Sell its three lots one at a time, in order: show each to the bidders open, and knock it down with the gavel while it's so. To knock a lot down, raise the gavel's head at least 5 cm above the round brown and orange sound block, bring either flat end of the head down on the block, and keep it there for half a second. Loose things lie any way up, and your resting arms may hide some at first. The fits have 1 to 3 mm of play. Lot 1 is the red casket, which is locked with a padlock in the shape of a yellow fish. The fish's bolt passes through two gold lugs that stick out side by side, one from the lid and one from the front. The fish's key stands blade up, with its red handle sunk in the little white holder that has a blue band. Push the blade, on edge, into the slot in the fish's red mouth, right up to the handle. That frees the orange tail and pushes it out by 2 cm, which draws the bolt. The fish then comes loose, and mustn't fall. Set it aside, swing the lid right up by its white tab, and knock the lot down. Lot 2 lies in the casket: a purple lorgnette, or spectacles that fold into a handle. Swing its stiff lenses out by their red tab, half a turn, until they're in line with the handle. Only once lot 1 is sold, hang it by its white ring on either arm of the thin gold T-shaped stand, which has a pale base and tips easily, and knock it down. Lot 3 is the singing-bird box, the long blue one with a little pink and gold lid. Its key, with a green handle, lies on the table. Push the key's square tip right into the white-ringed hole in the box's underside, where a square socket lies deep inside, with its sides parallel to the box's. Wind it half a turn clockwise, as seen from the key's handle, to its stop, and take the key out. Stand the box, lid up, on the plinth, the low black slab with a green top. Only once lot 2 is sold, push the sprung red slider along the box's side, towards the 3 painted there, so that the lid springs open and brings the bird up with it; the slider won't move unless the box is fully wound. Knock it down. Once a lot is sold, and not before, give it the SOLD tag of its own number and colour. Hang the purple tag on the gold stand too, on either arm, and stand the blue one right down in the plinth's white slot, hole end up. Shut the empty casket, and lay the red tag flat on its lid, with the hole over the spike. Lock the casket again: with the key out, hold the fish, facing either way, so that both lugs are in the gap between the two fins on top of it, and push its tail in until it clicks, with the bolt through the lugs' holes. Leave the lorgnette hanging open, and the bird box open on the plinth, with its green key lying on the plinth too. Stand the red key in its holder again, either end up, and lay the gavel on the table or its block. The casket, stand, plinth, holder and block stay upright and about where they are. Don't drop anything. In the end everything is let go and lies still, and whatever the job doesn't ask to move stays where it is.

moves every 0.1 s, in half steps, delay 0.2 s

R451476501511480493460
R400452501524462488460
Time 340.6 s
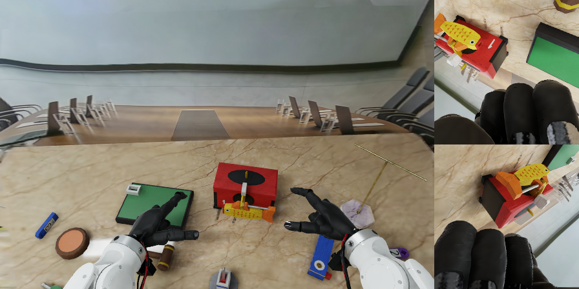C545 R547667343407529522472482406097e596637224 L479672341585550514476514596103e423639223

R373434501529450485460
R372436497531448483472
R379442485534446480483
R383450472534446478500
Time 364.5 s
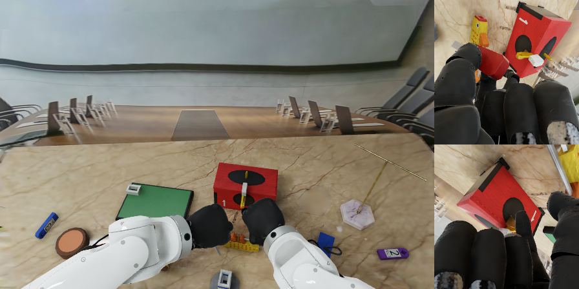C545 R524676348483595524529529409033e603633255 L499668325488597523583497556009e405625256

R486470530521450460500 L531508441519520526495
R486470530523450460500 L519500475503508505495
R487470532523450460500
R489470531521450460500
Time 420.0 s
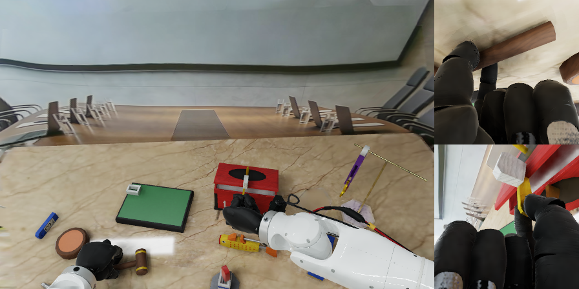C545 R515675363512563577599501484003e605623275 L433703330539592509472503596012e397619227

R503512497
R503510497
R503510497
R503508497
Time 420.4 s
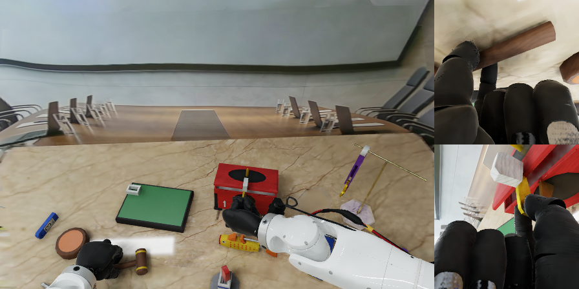C545 R515677363513563576599500483003e605623275 L433702330539592509472503596012e397619227

R503508497
R503506497
R503506497
R504506499498500500528 L498500500500500500528
R504506499498500500528 L498500500500500500528
R503504497500500500518 L498500500500500500518
R495496497
R496496499
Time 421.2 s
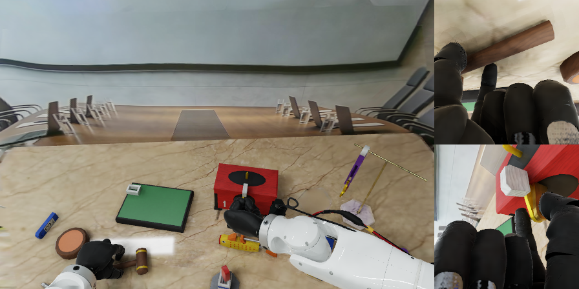C545 R517678363514564576598499482025e605623275 L433702331539591509472503596032e397619227

R496498499
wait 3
R504466464494502501500 L474458494500504500500
R508436430489504505500 L447414486500510502500
R547450440470512511500 L412428475503534512500
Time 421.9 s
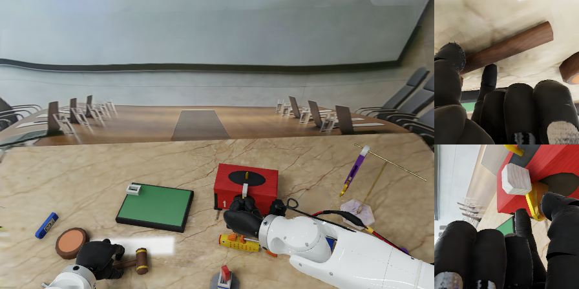C545 R517676360514565575598500482025e607622273 L432700330541591508473504596032e395614227

R584482464453520517500 L398470458504556516500
R611496482448524516500 L377500449500558516500
R613500482448524516500 L373502450500558518500
R620514484456520512500 L374500453502558518500
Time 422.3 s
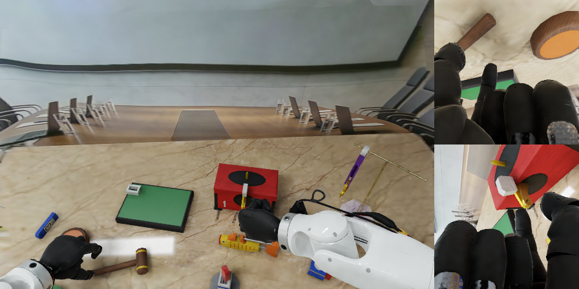C545 R530670350513586550595503470025e618614267 L414690323536593498506500600032e386599229

R622526484463516511500 L377500457504558516500
R623546481475514506500 L424500481502530508500
R621554482482510502500 L472500504
R618562479486508501500 L503500503
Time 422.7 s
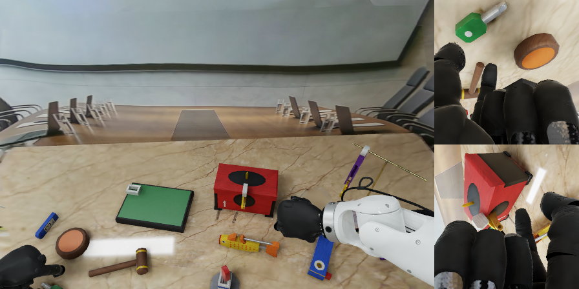C545 R556676346508597522591502458025e626603260 L393690315524596488542501591032e385596232

R618562479488508501500 L504502499
R572542483490504500500 L503502497
R529518493 L501502498
hold
